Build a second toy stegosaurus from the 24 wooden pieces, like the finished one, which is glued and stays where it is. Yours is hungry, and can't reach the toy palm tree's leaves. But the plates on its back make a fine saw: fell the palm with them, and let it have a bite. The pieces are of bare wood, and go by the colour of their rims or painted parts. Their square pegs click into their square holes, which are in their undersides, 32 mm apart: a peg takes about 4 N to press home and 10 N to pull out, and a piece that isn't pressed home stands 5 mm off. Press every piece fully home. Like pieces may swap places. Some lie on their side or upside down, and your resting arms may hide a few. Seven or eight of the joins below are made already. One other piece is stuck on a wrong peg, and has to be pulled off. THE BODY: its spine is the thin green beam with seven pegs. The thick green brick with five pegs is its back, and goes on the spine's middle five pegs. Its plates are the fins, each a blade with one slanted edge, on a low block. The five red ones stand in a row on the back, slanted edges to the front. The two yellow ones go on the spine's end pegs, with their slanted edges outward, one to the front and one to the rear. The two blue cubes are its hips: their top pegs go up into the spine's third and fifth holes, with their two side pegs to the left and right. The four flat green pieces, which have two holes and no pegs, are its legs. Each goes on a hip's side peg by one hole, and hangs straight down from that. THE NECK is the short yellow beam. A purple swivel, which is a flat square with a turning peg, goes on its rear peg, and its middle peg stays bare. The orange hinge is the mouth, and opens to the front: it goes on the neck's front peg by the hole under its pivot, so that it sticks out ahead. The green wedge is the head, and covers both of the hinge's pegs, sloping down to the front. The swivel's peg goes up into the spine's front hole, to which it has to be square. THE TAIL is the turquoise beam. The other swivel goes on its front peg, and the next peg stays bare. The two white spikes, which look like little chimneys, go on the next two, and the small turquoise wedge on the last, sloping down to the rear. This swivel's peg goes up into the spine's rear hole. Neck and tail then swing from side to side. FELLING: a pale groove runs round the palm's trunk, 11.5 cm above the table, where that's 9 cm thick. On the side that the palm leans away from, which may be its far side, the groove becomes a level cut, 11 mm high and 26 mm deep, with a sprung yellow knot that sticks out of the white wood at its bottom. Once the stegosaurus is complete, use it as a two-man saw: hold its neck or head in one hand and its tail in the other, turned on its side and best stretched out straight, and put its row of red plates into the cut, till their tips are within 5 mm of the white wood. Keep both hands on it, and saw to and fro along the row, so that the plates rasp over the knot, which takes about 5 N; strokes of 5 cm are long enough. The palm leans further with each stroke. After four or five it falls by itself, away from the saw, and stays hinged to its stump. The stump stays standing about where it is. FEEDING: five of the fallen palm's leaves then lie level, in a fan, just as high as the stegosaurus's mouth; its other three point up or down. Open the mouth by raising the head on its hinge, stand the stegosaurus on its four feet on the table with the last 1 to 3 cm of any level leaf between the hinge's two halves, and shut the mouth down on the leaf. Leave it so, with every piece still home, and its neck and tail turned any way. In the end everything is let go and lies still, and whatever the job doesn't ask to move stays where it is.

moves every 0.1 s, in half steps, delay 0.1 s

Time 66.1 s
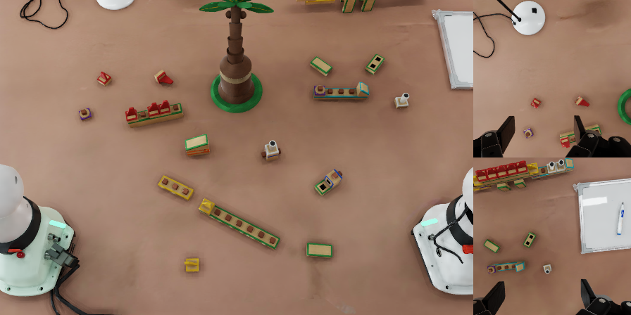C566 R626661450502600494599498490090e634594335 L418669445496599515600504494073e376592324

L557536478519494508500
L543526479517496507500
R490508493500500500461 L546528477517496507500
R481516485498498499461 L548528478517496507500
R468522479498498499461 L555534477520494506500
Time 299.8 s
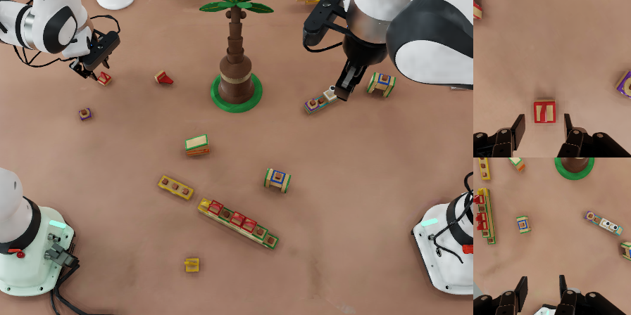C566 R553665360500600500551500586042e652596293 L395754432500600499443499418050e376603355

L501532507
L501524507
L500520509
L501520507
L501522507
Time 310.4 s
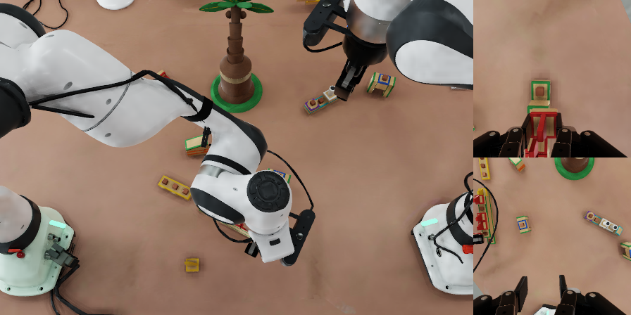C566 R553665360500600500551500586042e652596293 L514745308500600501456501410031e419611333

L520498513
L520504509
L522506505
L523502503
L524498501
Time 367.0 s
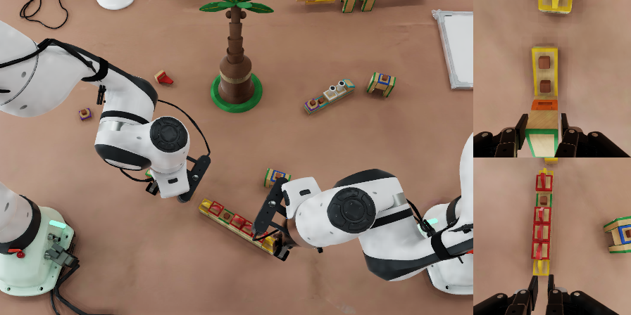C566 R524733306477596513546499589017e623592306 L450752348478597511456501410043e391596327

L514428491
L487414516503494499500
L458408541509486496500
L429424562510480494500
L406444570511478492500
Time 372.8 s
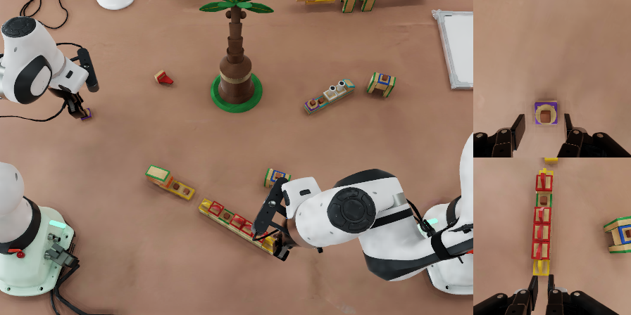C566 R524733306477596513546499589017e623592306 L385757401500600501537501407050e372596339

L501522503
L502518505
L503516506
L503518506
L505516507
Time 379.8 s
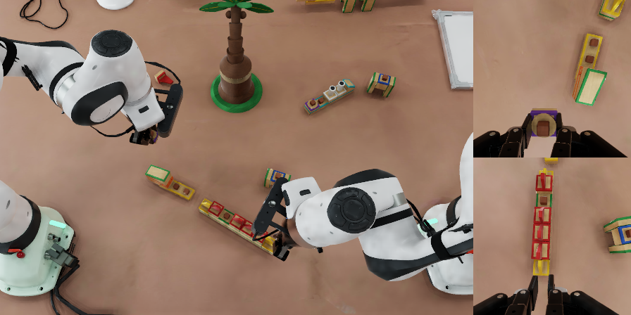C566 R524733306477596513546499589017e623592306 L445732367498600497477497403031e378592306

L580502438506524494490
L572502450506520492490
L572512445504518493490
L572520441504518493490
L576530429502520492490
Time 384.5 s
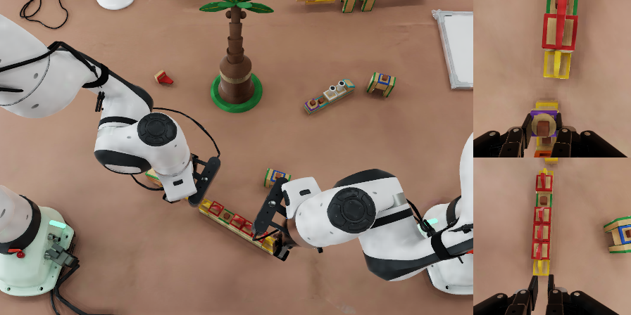C566 R524733306477596513546499589017e623592306 L465754340501600501456501410031e394598332

L499506497
L499504497
hold
hold
hold
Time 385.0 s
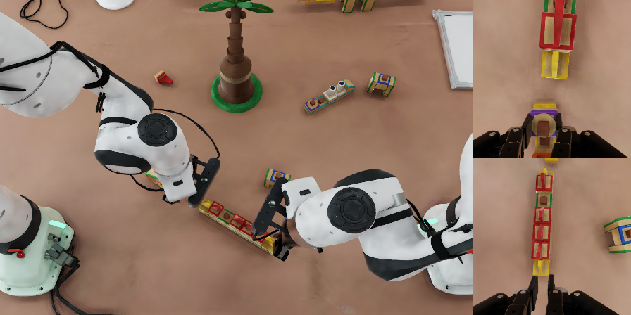C566 R524733306477596513546499589017e623592306 L465755340501600500457501410031e395598332

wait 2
L501500503
L501500503502498501490
L501502503
hold
L502502501
L502504501
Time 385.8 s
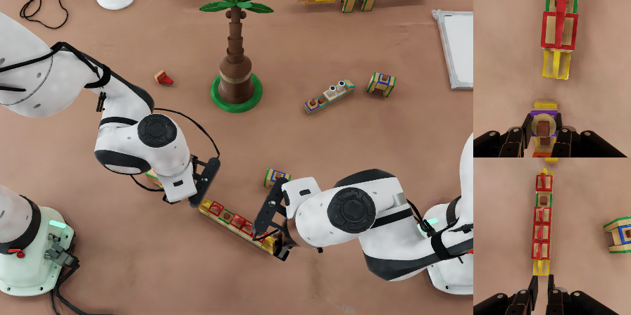C566 R524733306477596513546499589017e623592306 L465755340501600501457501410031e395598332

L501504503
L502506501
L500508500
L501508498
L501510498
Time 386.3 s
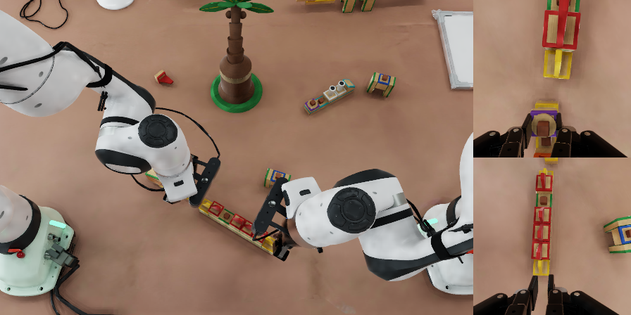C566 R524733306477596513546499589017e623592306 L465756340501600501457501410031e396598333

L501510498
L501508498
L501506498
hold
hold
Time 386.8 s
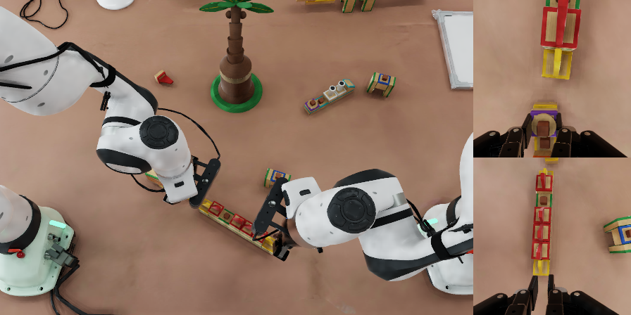C566 R524733306477596513546499589017e623592306 L465757340501600501457501410031e397599334

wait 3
L497508496497500501490
L495518493
L489524490495500504490
L486528488493500505490
L482528486493500505490
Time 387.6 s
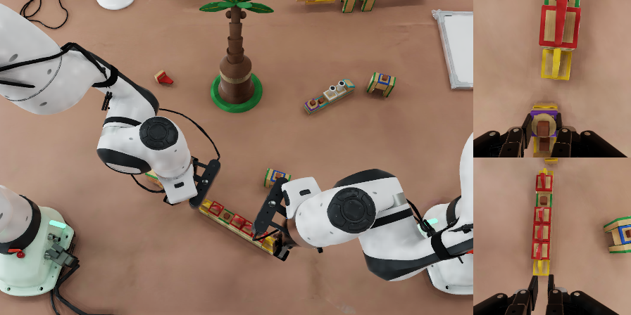C566 R524733306477596513546499589017e623592306 L465759340501600500457500410031e398600335

L481528485493500505490
L500500500500500500490
hold
hold
hold
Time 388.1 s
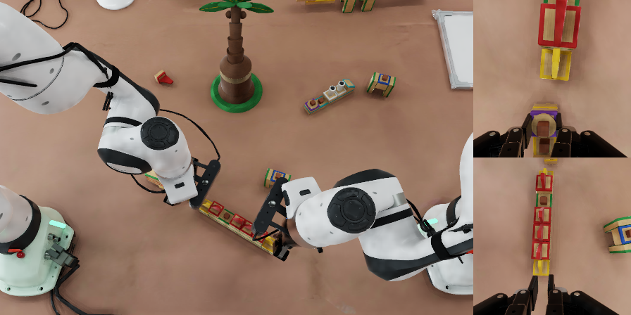C566 R524733306477596513546499589017e623592306 L465759340500600500457500410031e398600336

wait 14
L500500500500500500514
L500500500500500500511
L500500500500500500511
L500500500500500500507
hold
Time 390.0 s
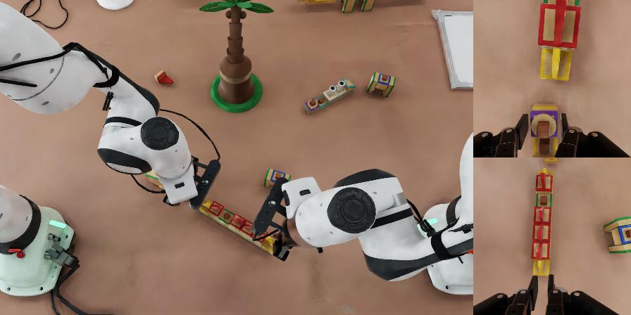C566 R524733306477596513546499589017e623592306 L465759340501600500457500410042e398600336

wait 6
L500486500
L500472500
L498446499
L495420502
L488418527506486506500
L480426551515472510500
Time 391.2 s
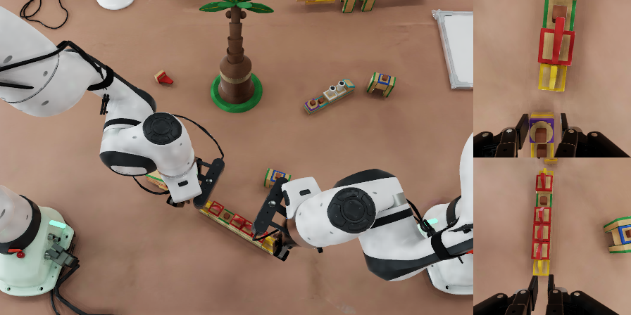C566 R524733306477596513546499589017e623592306 L468754338502600496459497409042e396599334

L479446566519458512508
L483462566518450514508
L488474566516446513508
L489482571516446513500
L491486572515446510500
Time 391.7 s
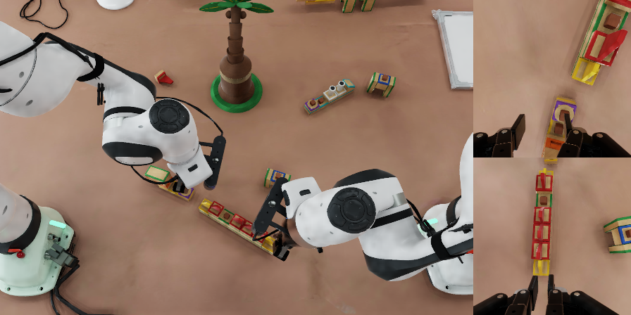C566 R524733306477596513546499589017e623592306 L468746349496600506488505401050e392596328

L493492569515448510500
L496496563513448509500
L499500558513448509500
L500502556513448509500
L498502555514448507500
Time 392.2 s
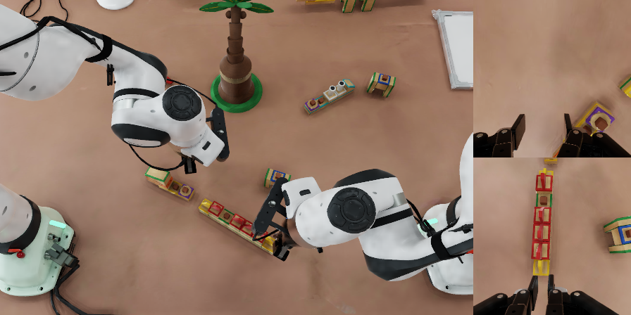C566 R524733306477596513546499589017e623592306 L467745361490599513519515403050e393597331

L498502555514448507500
L496500554515448506500
L495500556517448507500
L493498555518450505500
L492498557520450506500
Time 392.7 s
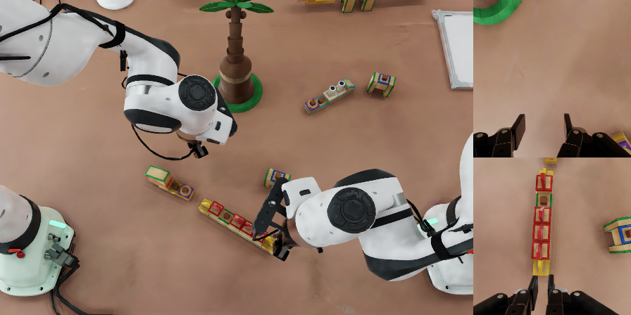C566 R524733306477596513546499589017e623592306 L467745372482597518550525417050e396599336

L491498556520450504500
L491498556521450502500
L491500556521450502500
L489498555521450502500
L489498555522452500500
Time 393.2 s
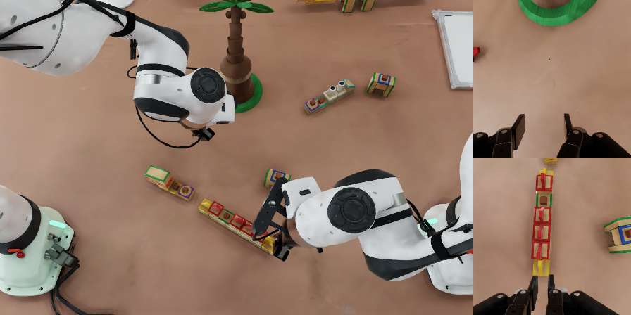C566 R524733306477596513546499589017e623592306 L465745383475594525574535442050e399602340

L487498554524452501500
L485498553525452500500
L484498555525452500500
L484498555526452498500
L483498554526454498500
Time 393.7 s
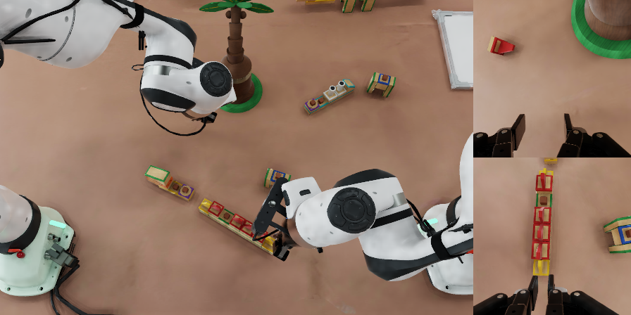C566 R524733306477596513546499589017e623592306 L462746395468590531589540477050e402605344

L483498554526454498500
L481498553529454497500
L481498553529454497500
L480498551530454495500
L480498551530456495500
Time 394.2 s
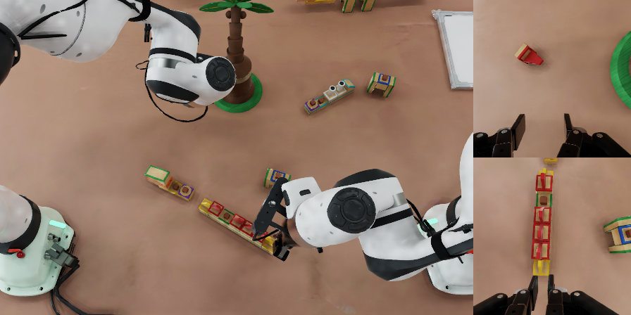C566 R524733306477596513546499589017e623592306 L458747406462585537592536512050e405608347

L477498551531456494500
L476500550531456494500
L474500550531456494500
L474500550533458493500
L475502548533458493500
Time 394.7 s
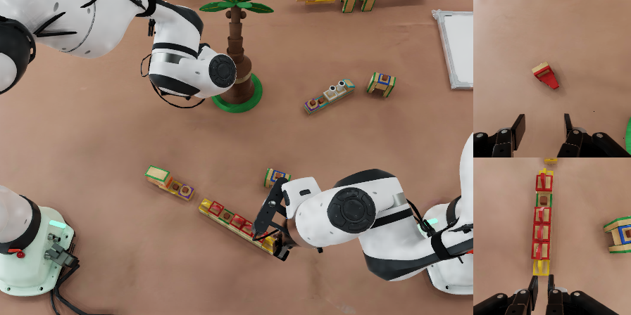C566 R524733306477596513546499589017e623592306 L453748416457580541587526542050e407610349

L477502544531462492500
L483500532522472496500
L486500527520476497500
L486500522517478498500
L488498519517480498500
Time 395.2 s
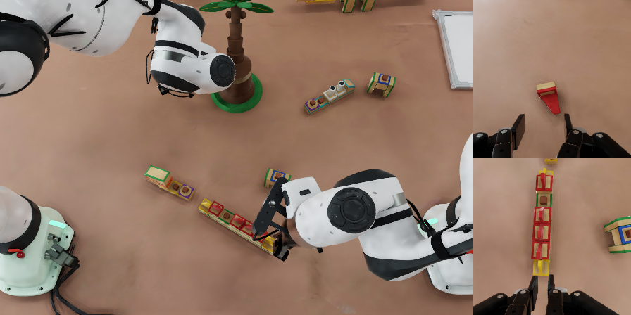C566 R524733306477596513546499589017e623592306 L449750423452575545577512562050e410614352

L489500517514482499500
L491498513512486499500
L493500510512488499500
L493502510512488499500
L492504507512486499500
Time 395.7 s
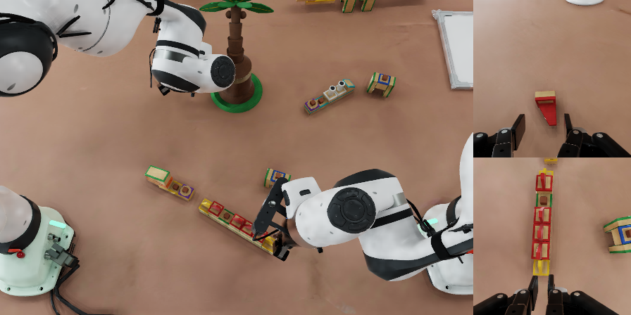C566 R524733306477596513546499589017e623592306 L447752427450573547571503570050e411615353

L495502504509490500500
L497498501505494503500
L498494499
L499490497
L498488499
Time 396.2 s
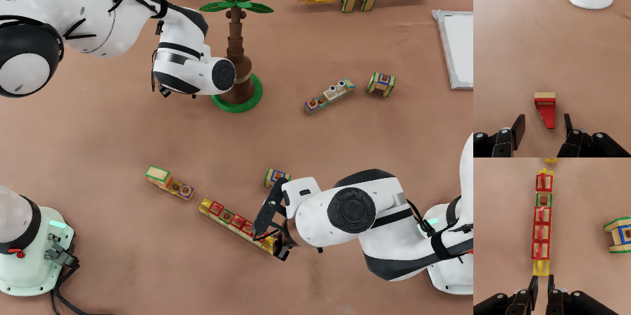C566 R524733306477596513546499589017e623592306 L447753428449572548568499573050e412617354

L498488499
L499490497
L499494497
L498496495
L497498496
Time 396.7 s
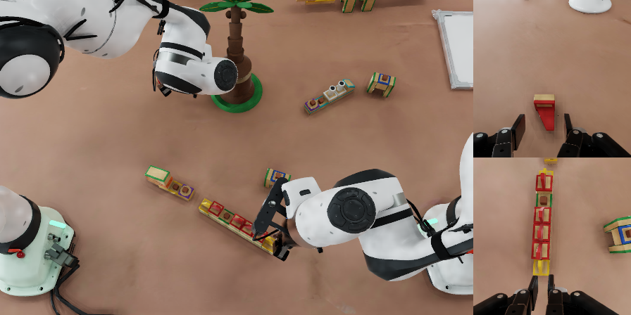C566 R524733306477596513546499589017e623592306 L447752428448570549568499574050e413617353

L497500496
L497500496
L497500496
L497500496
L497500496
L497500496
L497500496
L497500496
L491508500
L486514504496500498500
L478526511
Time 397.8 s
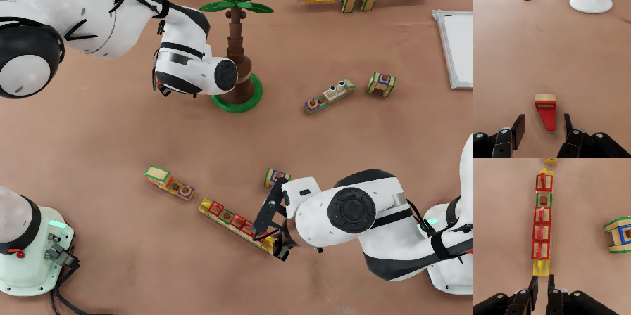C566 R524733306477596513546499589017e623592306 L446752428447570548567500574050e413617353

L476534515
L477540517
L482540517
L487538516
L494528515
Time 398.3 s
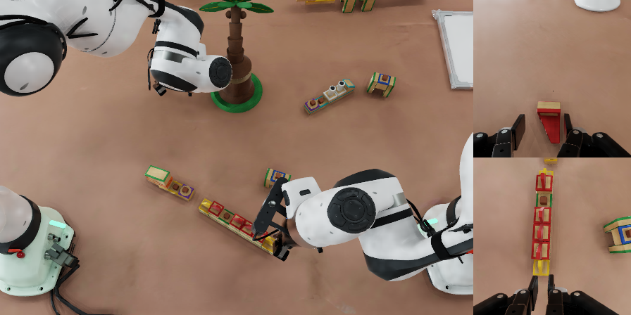C566 R524733306477596513546499589017e623592306 L442755430446571546566501575050e413618355

L497526514501506498500
L498524517502506496500
L499524520502506496500
L498524521504506497500
L498524521504506497500
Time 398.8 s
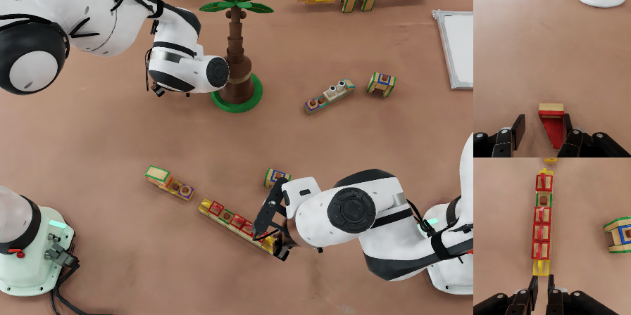C566 R524733306477596513546499589017e623592306 L440758430446571545566502576050e413619356

L501520519504506497500
L504518518504506497500
L507516517504506497500
L508514515504506497500
L508514515504506497500
L508514515504506497500
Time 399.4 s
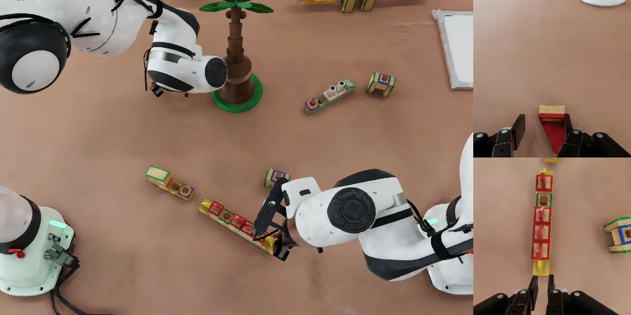C566 R524733306477596513546499589017e623592306 L439759431446571545566502575050e413620357

L506514514504504497500
L506512510
L506506506
L506502501
L505498498
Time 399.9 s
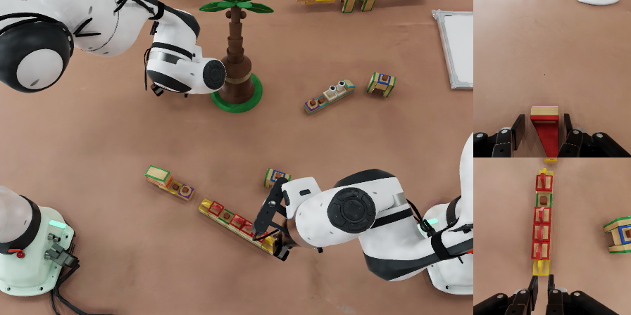C566 R524733306477596513546499589017e623592306 L440761433448571547568501574050e413621358

L504496497
L499496497
L496496498
L496496498
L496496498
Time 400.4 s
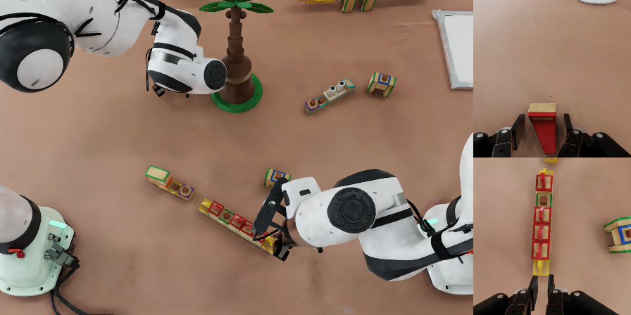C566 R524733306477596513546499589017e623592306 L440761433448571547568500574050e413621358

L496496498
L496496498
L496496498
L496496498500500500460
L496496498500500500460
L496496498500500500460
L496496498500500500465
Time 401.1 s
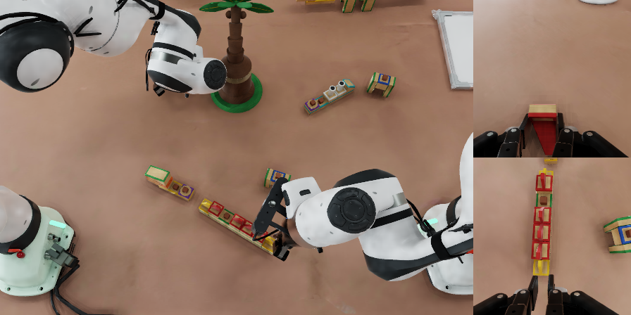C566 R524733306477596513546499589017e623592306 L440761433448571547567500574033e413621358

L499496497500500500469
L499496497500500500469
L499496497500500500469
L499496497
L498496499
L498496499
L498496499
L499498497
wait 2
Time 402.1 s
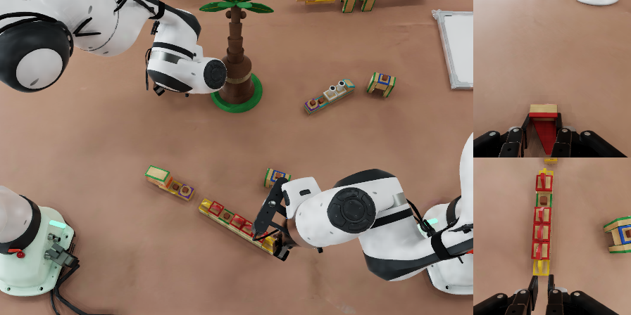C566 R524733306477596513546499589017e623592306 L440761433448571547567500574031e413621358

hold
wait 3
L500488500
L500474500
L501448498491502495490
L500426496485502490490
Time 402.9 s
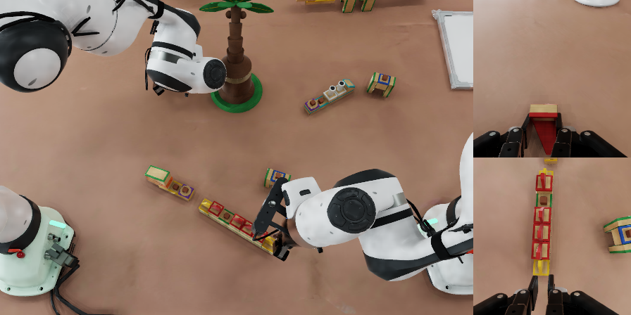C566 R524733306477596513546499589017e623592306 L440758433448571548568499574031e411618357

L502412483469502481490
L505408473459502474490
L513414459453504469490
L517422450452506466490
L526436434451506465490
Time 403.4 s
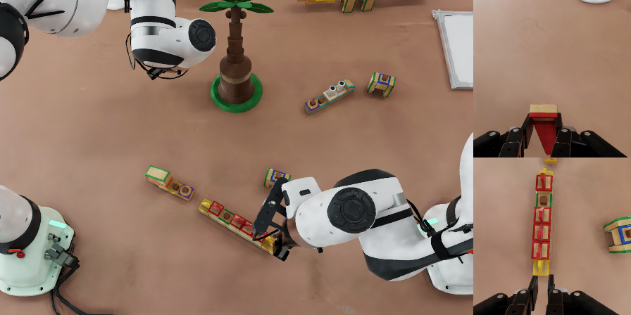C566 R524733306477596513546499589017e623592306 L442744431457584535569505572031e401609352

L535448426452508466490
L543460419453508464490
L547470416454508462490
L549480415455508461490
L550486418457506461490
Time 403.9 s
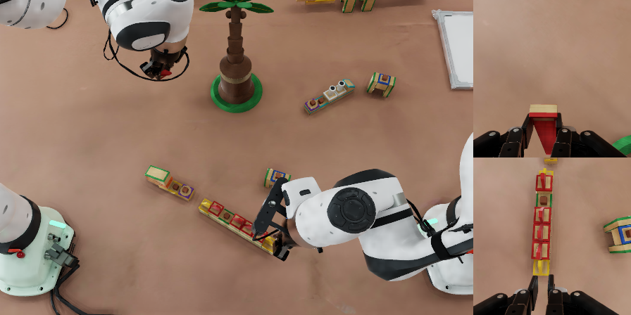C566 R524733306477596513546499589017e623592306 L447734416476597508573512567031e391601345

L551494421458506460490
L554500420458506460490
L553508422459506458490
L552514423459506458490
L550524427461506459490
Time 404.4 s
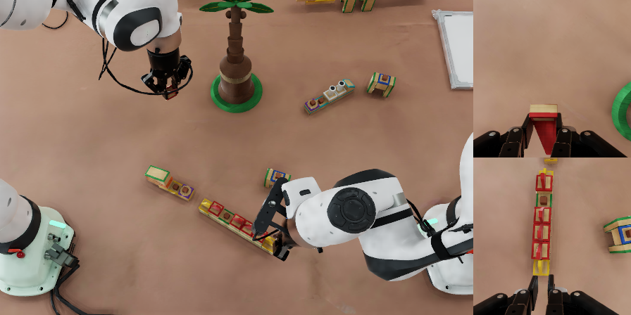C566 R524733306477596513546499589017e623592306 L455734398499598479579513560031e388599343

L550532431461504459490
L551546438459504458490
L553560447458504455490
L551576459456504454490
L548582473458502455490
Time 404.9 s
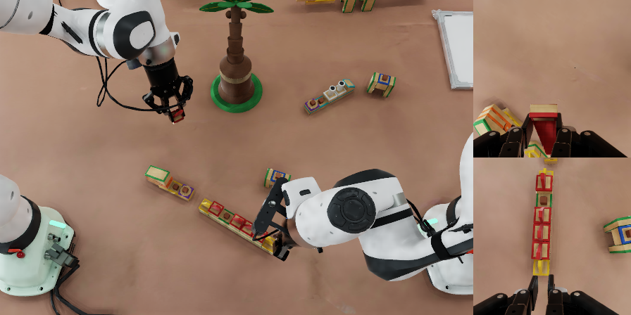C566 R524733306477596513546499589017e623592306 L460741384519588457584509554031e387602348

L544568489467500464490
L546558504471498469490
L548546512475496471490
L549538514476496472490
L545532517482496475490
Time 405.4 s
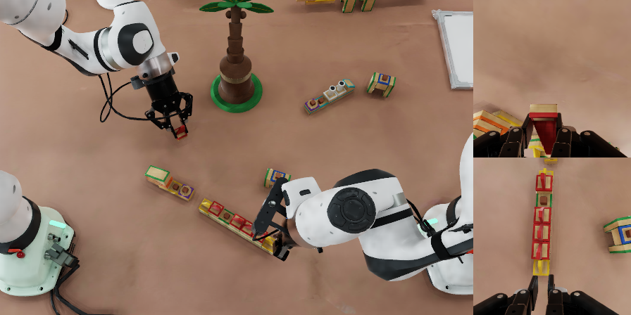C566 R524733306477596513546499589017e623592306 L460752379528578444586506551031e387609361

L542530520486496479490
L539526521491494484490
L538524518491494486490
L535520519493494487490
L534520520495494488490
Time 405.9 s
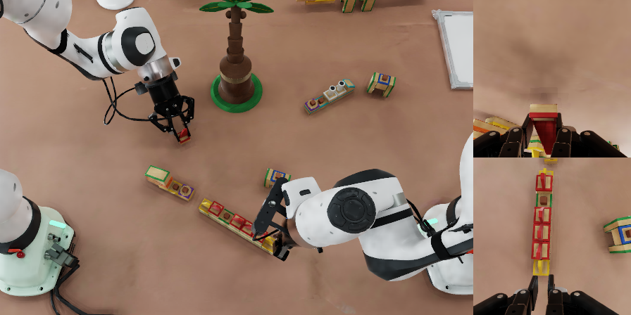C566 R524733306477596513546499589017e623592306 L461757379531573439586505550031e387615367

L533522520497494489490
L532522521497494489490
L530522520497494489490
L531520523498494490490
L531518523498494490490
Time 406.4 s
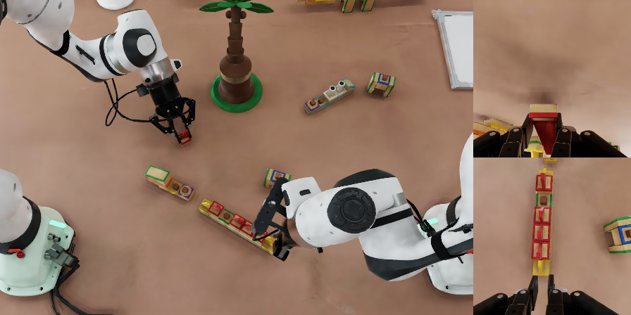C566 R524733306477596513546499589017e623592306 L462758378532572438587505550031e387616369

L530516525498494490490
L528516524498494490490
L528516524498494490490
L525516520498494490490
L517514516499496493490
